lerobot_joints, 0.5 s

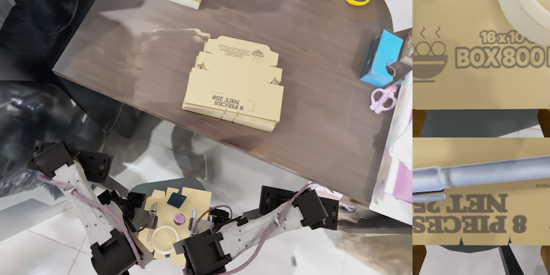R joints 123 174 40 61 11 30, -100 -104 -293, -1 35 -94, 100 2 0, 94. L joints -132 174 34 65 -13 -41, -99 138 -279, 1 -35 -94, -100 -2 0, 94. Camera -113 -23 867, 28 -1 -96, 19 -98 6
{"right_j1.pos": 123.0, "right_j2.pos": 174.1, "right_j3.pos": 40.3, "right_j4.pos": 61.2, "right_j5.pos": 10.6, "right_j6.pos": 30.1, "right_grip.pos": 100, "left_j1.pos": -132.1, "left_j2.pos": 174.2, "left_j3.pos": 34.2, "left_j4.pos": 64.8, "left_j5.pos": -13.5, "left_j6.pos": -41.4, "left_grip.pos": 100}

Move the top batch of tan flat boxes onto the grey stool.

{"right_j1.pos": 119.8, "right_j2.pos": 178.1, "right_j3.pos": 45.9, "right_j4.pos": 65.4, "right_j5.pos": 13.7, "right_j6.pos": 27.7, "right_grip.pos": 100, "left_j1.pos": -128.8, "left_j2.pos": 179.3, "left_j3.pos": 40.1, "left_j4.pos": 70.2, "left_j5.pos": -18.1, "left_j6.pos": -38.1, "left_grip.pos": 100}
